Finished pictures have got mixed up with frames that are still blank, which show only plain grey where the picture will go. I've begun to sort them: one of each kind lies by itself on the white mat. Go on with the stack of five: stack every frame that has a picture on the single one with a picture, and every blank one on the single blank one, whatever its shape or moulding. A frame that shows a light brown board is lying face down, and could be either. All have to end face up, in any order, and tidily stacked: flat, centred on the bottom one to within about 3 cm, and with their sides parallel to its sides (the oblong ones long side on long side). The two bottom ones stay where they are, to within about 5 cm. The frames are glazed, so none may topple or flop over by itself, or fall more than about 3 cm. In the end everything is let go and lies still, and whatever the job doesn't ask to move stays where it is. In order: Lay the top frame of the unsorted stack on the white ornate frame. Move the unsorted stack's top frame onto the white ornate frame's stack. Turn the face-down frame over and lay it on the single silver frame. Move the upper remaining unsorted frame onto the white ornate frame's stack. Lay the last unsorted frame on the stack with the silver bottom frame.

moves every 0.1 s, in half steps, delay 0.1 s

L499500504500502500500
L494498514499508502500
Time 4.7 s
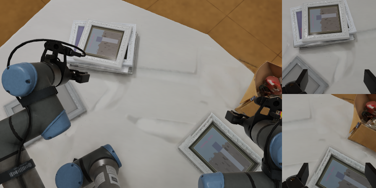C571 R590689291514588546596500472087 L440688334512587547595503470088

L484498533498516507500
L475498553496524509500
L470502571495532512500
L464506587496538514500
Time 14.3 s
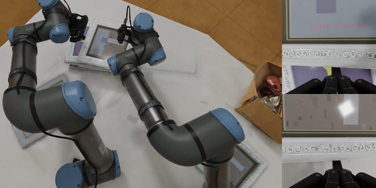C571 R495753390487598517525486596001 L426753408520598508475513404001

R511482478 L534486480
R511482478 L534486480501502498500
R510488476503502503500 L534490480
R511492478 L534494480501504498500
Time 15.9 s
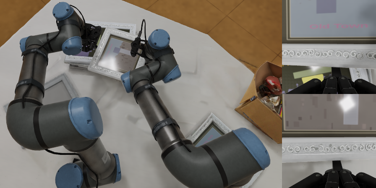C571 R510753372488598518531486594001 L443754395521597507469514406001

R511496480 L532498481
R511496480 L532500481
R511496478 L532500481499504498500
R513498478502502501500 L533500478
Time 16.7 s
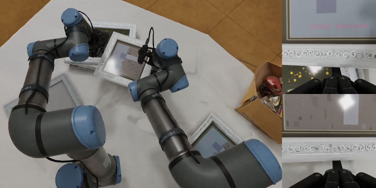C571 R517755364489598518534486593001 L451755389521598507466514407001

R513498478 L533500478499502498500
R513496478502502501500 L533500478
R513496478 L533500478499504498499
R513496480 L533500478
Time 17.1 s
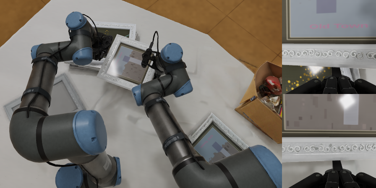C571 R522756359489598518536487592001 L456756385521598507465514407001

R513498480503502503500 L533500478499504498500
R513498480 L533500478
R513498480 L533500478499504498500
R513496480501502502500 L533500478
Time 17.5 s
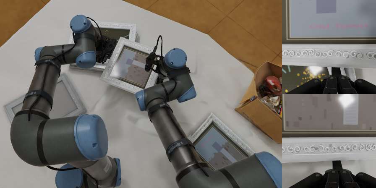C571 R525756356489598519537486592001 L459757382521598506464514408001

R513496480 L533500478
R513496478 L533502476499504498500
R513498478503502503500 L533502476
R513498480 L533500476
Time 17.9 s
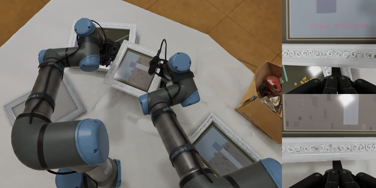C571 R529757351490598518538487592001 L464757379521598506462513408001

R513498480 L533500478499504498500
R513498480 L533500478
R511496480501502502500 L531500479
R513498480 L533500476
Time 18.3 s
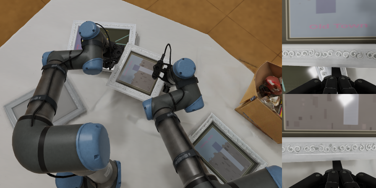C571 R533758347490598519539486591001 L468758375521598505460513409001

R513498480 L533500476501504498500
R514498477503502503500 L535502476
R513496480 L533500478
R513498480 L533502478499504498500
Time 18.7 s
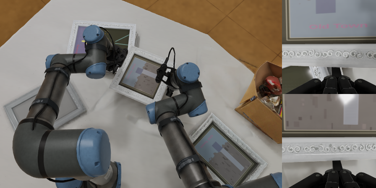C571 R537759342490598519541487590001 L472759372522598505459514410001

R513498480502502501500 L533500478
R513498480 L531500477
R514496482 L533500476
R514498482501502504500 L533502476499504498499
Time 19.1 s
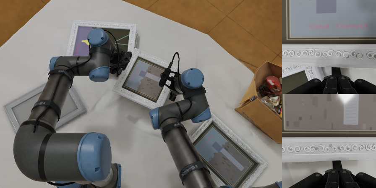C571 R540759338491598519542486590001 L476760368522598505458514410001

R513498480 L533502478
R513498480 L533500476
R513496480502502501500 L533500476499504498499
R515498479 L533500476
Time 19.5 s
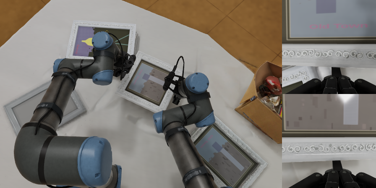C571 R545760333490598519543487589001 L481760365522598504456514411001

R513498480 L533502476
R514498484503502503500 L531500477
R514498482 L531500477499504498500
R514498482 L531500477
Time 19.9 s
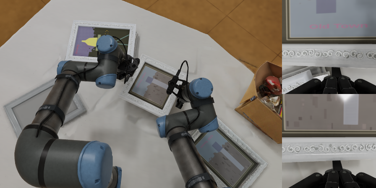C571 R548761329491598519545487588001 L485761362522598504455514412001

R515498479502502501500 L533502476
R513498480 L533502476499502498500
R515498479 L533500476
R516498481502502501500 L533500476499504498500
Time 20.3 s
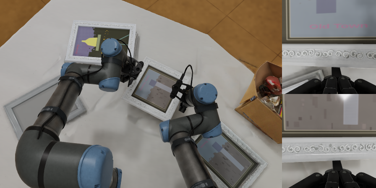C571 R552762325491598520546486588001 L490762358522598503454513412001

R516496481 L533500476
R514498482 L531500477501504498499
R514498482503502503500 L531500477
R514498482 L531500477499504498500
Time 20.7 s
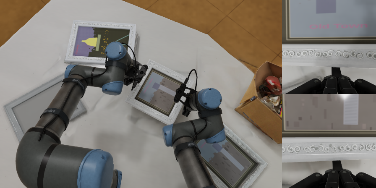C571 R556763320492598520547486587001 L494763354522597504452514413001

R513498480 L533502476
R515498479502502501500 L532502474500504500499
R515498479 L532502474
R516498481 L533500476499504498500
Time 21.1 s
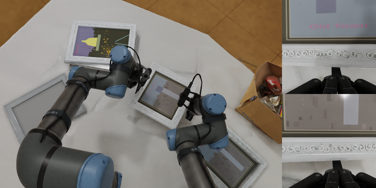C571 R560763316492598520549486586001 L498764351522598503451514414001

R516498483503502503500 L533500476
R512498482 L531500477
R514498482 L531502477499504498500
R514498482501502502500 L531502477
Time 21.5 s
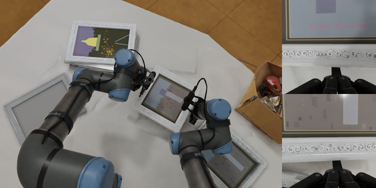C571 R564764312492598520550486585001 L503764348522598503450514414001

R516500481 L533502476
R513500480 L532502474499502498500
R515500479502502501500 L532502474
R513498480 L530502475499504498499
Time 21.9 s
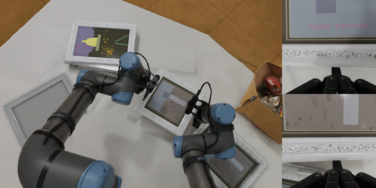C571 R567765307493598520551487585001 L507765344522598502449514415001

R516498481 L532502474
R514498484503502503500 L531500477
R514498482 L531502477499504498500
R514498482 L531502477
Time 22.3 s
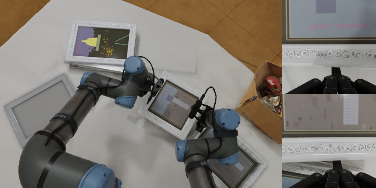C571 R571766303493598520553487584001 L511765341522597502448514416001

R516500481502502501500 L532504474
R516500481 L532504474499504498500
R515500479 L530504475
R516498481 L532502474
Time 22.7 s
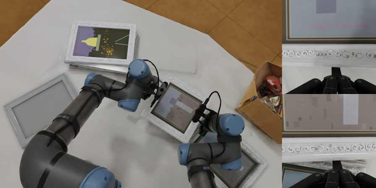C571 R575766299493598520554486583001 L516766338522597502446514417001

R515500479502502501500 L532502474498502499500
R514500482 L530502475
R514500482 L530504475498504499500
R514498484503502503500 L531502477
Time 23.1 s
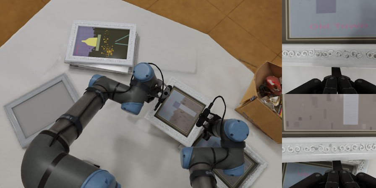C571 R579767294494598521555486582001 L520767334522598501445514418001

R516498481 L532504474499504498500
R516500481503502503500 L533502476
R516500481502502501500 L532502474499504498499
R514500482 L530502475
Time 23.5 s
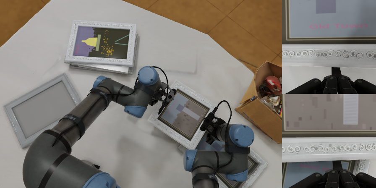C571 R583768289494598521557486581001 L525768330522597501444514419001

R516498481 L532502474499504498500
R514500482501502502500 L531502477
R514500482 L531502477499504498500
R514500482 L531502477
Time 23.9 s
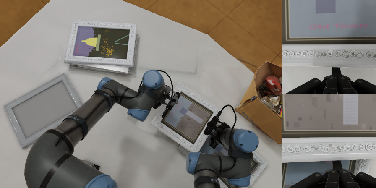C571 R586768286494598521558486580001 L529769327522597501442514419001

R515500479502502501500 L532502474499504498500
R515500479 L533500476
R515502479 L532500474499504498500
R517500481503502503500 L532502474
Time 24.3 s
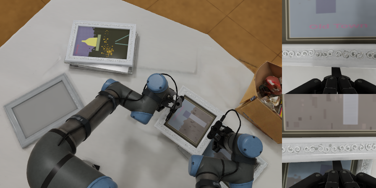C571 R590769281495598521559486580001 L533770323522597501441514420001

R514500482 L531502477499504498500
R516500483 L533500476
R516500483502502501500 L533500476499504498499
R516500481 L533500476
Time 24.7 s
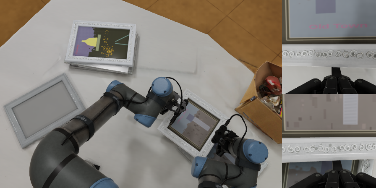C571 R594770277494598521560487579001 L538770320522597500440514421001

R516500481 L533502476499506498500
R515502479502502501500 L532500474
R515502479 L532500474
R516502481 L533500476
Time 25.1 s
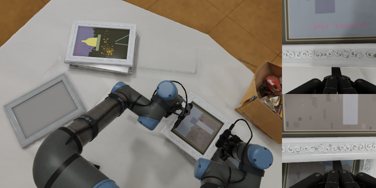C571 R598771272495598521562486577001 L543771316522597500438514423001

R516500483502502501500 L533502476499504498500
R516500483 L533500476
R516500481 L532500474
R517502481502502501500 L534500474499504498499
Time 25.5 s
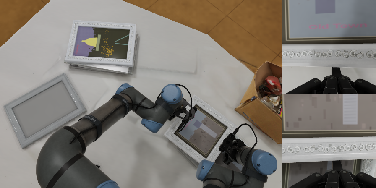C571 R602772268496598521563486577001 L547772313522598500437514423001

R515502479 L532502474
R516502481 L533500476
R516502481503502503500 L532500474499504498500
R515502479 L534500474
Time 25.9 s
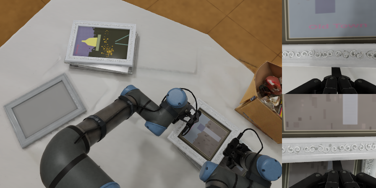C571 R606772264496598522564486576001 L551773309522598499436514424001

R516502481 L532500474
R516502483502502501500 L533500476499502498500
R516502483 L533500476499504498500
R516500481 L532500474
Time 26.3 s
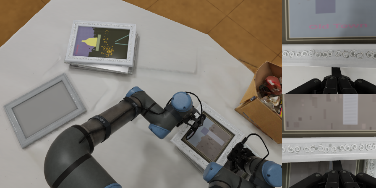C571 R610773259496598522565486574001 L556774305522598499435514425001

R516502481501502502500 L532500474
R516502481 L532500474498504499499
R517502481 L534500474
R517500481502502501500 L534500472
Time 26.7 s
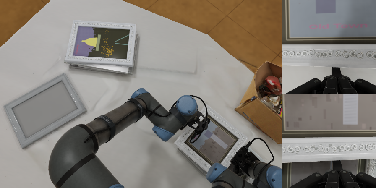C571 R613774255496598521566487574001 L560774302522598498434514426001

R516502483 L532500474499504498500
R517502485 L533500476
R519502484502502501500 L532500474
R518500483 L534500474499504498500
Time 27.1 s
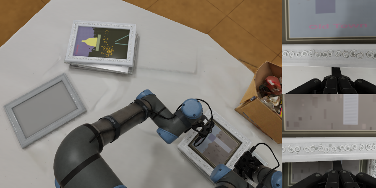C571 R617775250496598521567487573001 L565775298522598498432513427001

R518500483 L534498474
R518500483502502501500 L534500474
R518502483 L532500472499504498500
R518502483502504501500 L532500472
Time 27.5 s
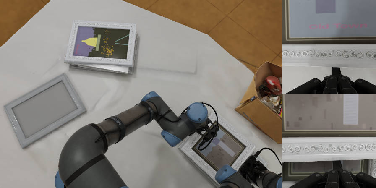C571 R621776246497598521568487572001 L570776295521598498431513428001

R517500485 L532498474
R517504485 L532502474
R517506485504502501500 L530506475499504496500
R516510483 L532508474
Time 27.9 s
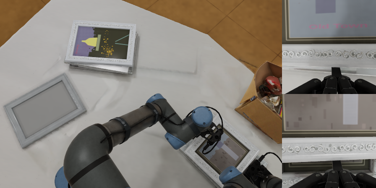C571 R625777241497598521570487570001 L574777291521598498430514429001

R515508486 L530506475
R510510491 L524506481
R504508499 L517506487
R501510502 L512508490
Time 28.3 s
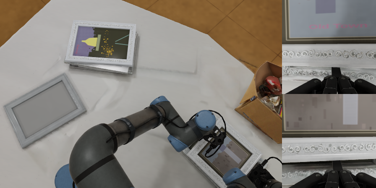C571 R627779238497598522570486570001 L577779288522598497430514430001

R499512502 L510508491
R497516503 L508510492
R497516503 L506512492
R497512503501502502500 L505512495500502500500
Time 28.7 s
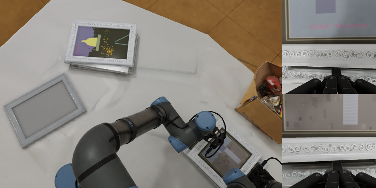C571 R628781238497597522570486570001 L578782288522597497430514430001

R498510501 L503508497
R501492498 L499490502
R506476492 L496472507
R503448497 L487446514
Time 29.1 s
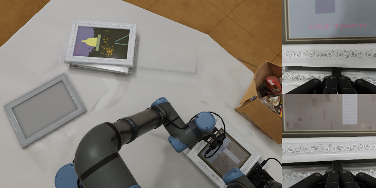C571 R628781237497597522571487569001 L578782288522598497429514431001

R500436500498500499500 L483432521500500500500
R473426522496500501500 L457422541499500502500
R452426538 L436422559497500505499
R435428551495500505500 L416422571495498505500
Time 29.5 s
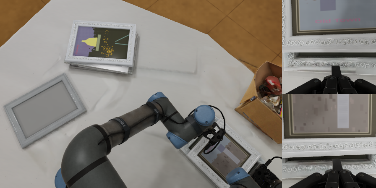C571 R624769240496598520571489570001 L571770294520598496429512431001

R435430551495500505500 L418424571495498505500
R435430551493500506500 L418426571495500504500
R435430551 L418426571495500504500
R459454532 L446450546
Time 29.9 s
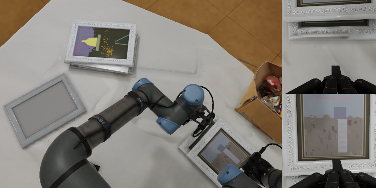C571 R613758248493598517571493570001 L557759305517598493429507430001

R483480513 L479474520
L501496502
L501496502
L501496502
L501496502
L501496502
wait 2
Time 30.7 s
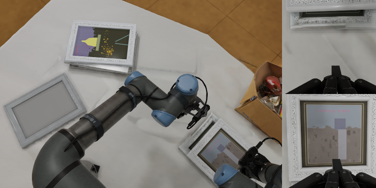C571 R610754251493598517571493570001 L553754309517598492429506430001

R476474519497500503500 L470474525499500502499
R452448538495500505500 L439450550497500505500
R434430554493500506500 L416430571495500505499
R435432551495500505500 L417432569495500505499
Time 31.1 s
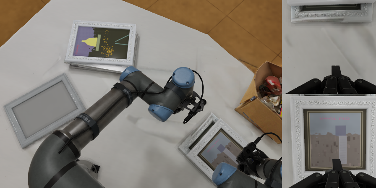C571 R605748255491598515571496570001 L546749315515598490429504430001

R443442543495500505500 L429440559495500504499
R452450536 L441450548
R472474520 L468474526
R488488510 L486490510
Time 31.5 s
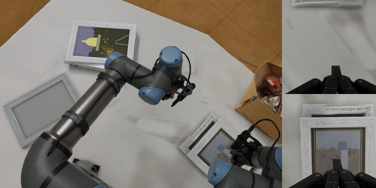C571 R595738263488598513571500570001 L534738325513598488429500430001

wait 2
L496502514501498502500
L478504554500492500500
L447508614499484498499
L407514671501474496499
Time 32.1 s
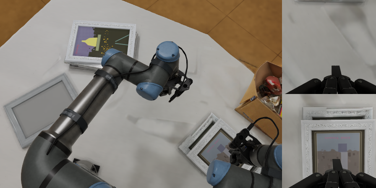C571 R594738263488598513571500570001 L529738334514598488432501427001

L364518712503468495500
L317524736505460495500
L369518657503474495499
L340522655503472495500
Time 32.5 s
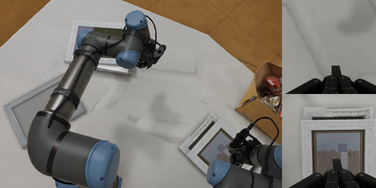C571 R594738263488598513571500570001 L505741368518598493447504415001

L291528666505468495499
L308524647505470496500
L294528624505470496500
L258532615505468496500
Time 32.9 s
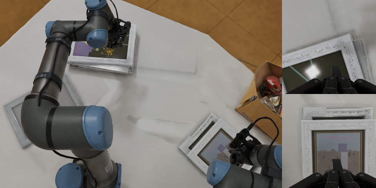C571 R594738263488598513571500570001 L473745394521598500463508407001

L281528602503472497499
L292528572504476499499
L281530557504474499500
L305526546504476499500
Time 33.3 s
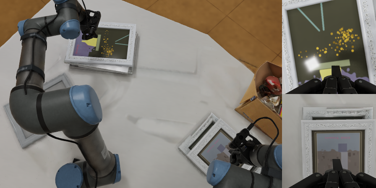C571 R594738263488598513571500570001 L434749411522597506480511403001

L341522526504482499500
L363520515504486499500
L361520516504486499500
L440512506500492500500
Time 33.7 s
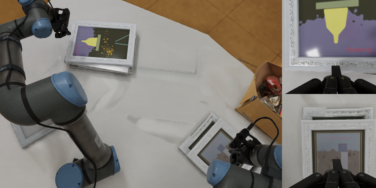C571 R594738263488598513571500570001 L402753416522597512492514401001

L486504502
hold
hold
hold
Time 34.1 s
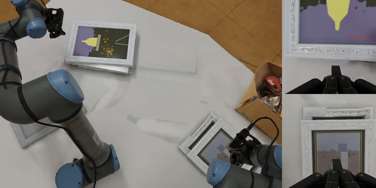C571 R594738263488598513571500570001 L397754416521597512495514401001

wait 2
R500496508
R500484531500496500500
R498470569500490500500
R495456609502484499500
R487448649504480499500
R478442683506478498500
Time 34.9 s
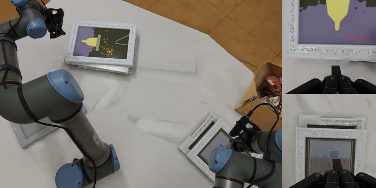C571 R594732277487598512567499574001 L397754416521597512495513401001

R461446712505474496500
R439456737505472496500
R415472754506468498500
R387490766506468498500
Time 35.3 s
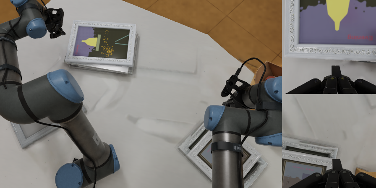C571 R584722322487598514552495585001 L397754416521597512495514401001

R361510767506466498500
R334532760506468498500
R314552743506468500500
R297570718506468500500
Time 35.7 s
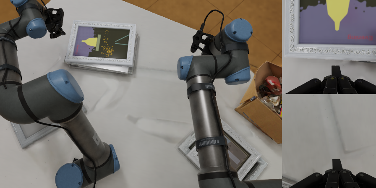C571 R560725364485598514535492593001 L397754416521597512495513401001

R289584689506468500500
R289592660506472498500
R301594628506474498500
R320588598504478499500
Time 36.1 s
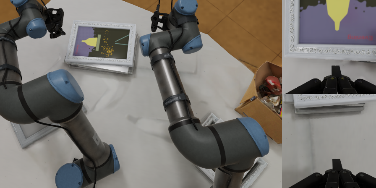C571 R523740398482597515517489598001 L397754416521597512495513401001

R350578571504482501500
R385562549502488501500
R430540526502492501500
R468518511
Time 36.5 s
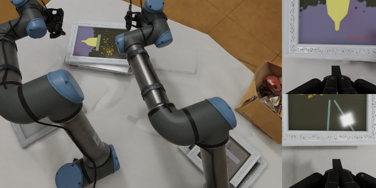C571 R496754411480597515506486599001 L397754416521597512495513401001

R490504501
R496502501
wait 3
R499512498499500498500 L498512501
R503524497 L495524504501502502499
R507534494499502496500 L493534504
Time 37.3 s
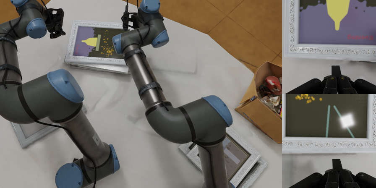C571 R495755411480597515506486599001 L397755417521597512495514401001

R507534494 L492534502501502504499
R507534496499504496500 L494534502
R505534496 L494534502501502504499
R507534496499504496500 L495534504
